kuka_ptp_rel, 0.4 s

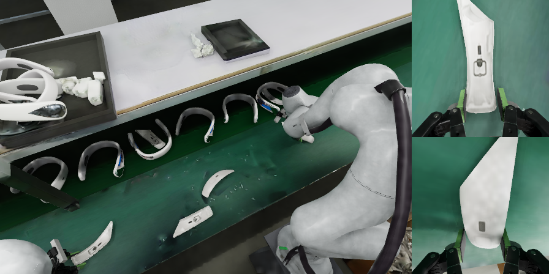R joints -34 26 1 -127 -50 142 -15, 399 -625 25, -24 -39 -89, 46 -85 24, 53. L joints 29 19 18 -140 -41 131 153, 315 514 25, 12 -49 -87, -94 -33 6, 47. Camera 84 86 952, 48 -23 -85, -43 -90 0

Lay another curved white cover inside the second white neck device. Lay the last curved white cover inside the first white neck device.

R: PTP_REL {A1 0.27, A2 0.16, A3 -0.25, A4 0.09, A5 -0.24, A6 0.19, A7 0.21}
R: GRIP(53.2)
L: PTP_REL {A1 0.19, A2 0.09, A3 -0.19, A4 0.07, A5 0.03, A6 0.00, A7 -0.03}
L: GRIP(47.8)
